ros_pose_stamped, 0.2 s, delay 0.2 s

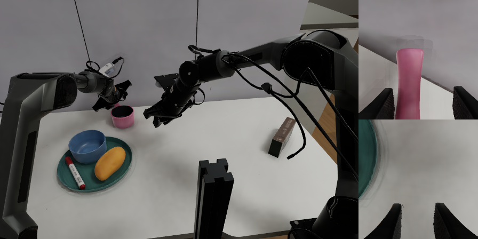R 369 25 126, 31 39 -87, 50 -84 -20, 26. L 611 180 67, 70 -7 -71, 35 -84 42, 46. Camera -194 54 563, 79 -12 -61, -15 -99 0
right_pose: {position: {x: 0.3693, y: 0.0249, z: 0.1260}, orientation: {x: -0.938, y: -0.231, z: -0.204, w: 0.157}}
right_gripper: {position: 0.0261}
left_pose: {position: {x: 0.6113, y: 0.1805, z: 0.0668}, orientation: {x: 0.890, y: 0.252, z: 0.354, w: 0.138}}
left_gripper: {position: 0.0460}

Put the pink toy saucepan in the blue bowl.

right_pose: {position: {x: 0.3693, y: 0.0251, z: 0.1262}, orientation: {x: -0.938, y: -0.231, z: -0.204, w: 0.157}}
right_gripper: {position: 0.0264}
left_pose: {position: {x: 0.6132, y: 0.1867, z: 0.0588}, orientation: {x: 0.892, y: 0.257, z: 0.349, w: 0.130}}
